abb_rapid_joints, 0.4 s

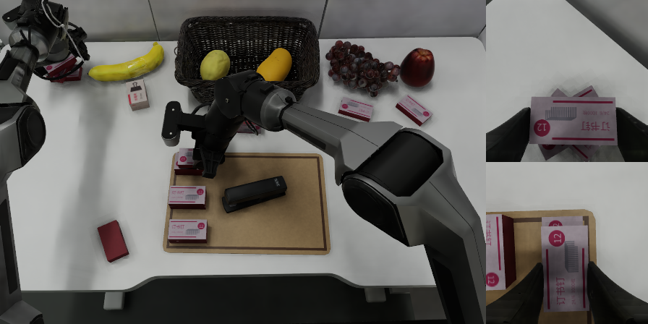R joints 44 134 -104 18 51 -55, 344 86 51, 1 37 -93, 100 -2 0, 36. L joints 5 148 -131 22 57 -45, 587 418 46, 36 35 -87, 70 -72 0, 68. Camera 2 -2 699, 45 1 -89, 1 -100 -1
T_ROB_R: MoveAbsJ [44.0,133.9,-104.0,18.1,51.0,-54.6], vmax, fine, tool0;
T_ROB_R: g_MoveTo 36.2;
T_ROB_L: MoveAbsJ [5.4,147.5,-131.0,22.3,57.1,-45.2], vmax, fine, tool0;
T_ROB_L: g_MoveTo 67.6;

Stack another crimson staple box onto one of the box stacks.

T_ROB_R: MoveAbsJ [44.6,134.4,-104.4,18.7,49.8,-54.4], vmax, fine, tool0;
T_ROB_R: g_MoveTo 24.3;
T_ROB_L: MoveAbsJ [5.3,147.5,-130.7,22.1,56.2,-45.0], vmax, fine, tool0;
T_ROB_L: g_MoveTo 56.3;
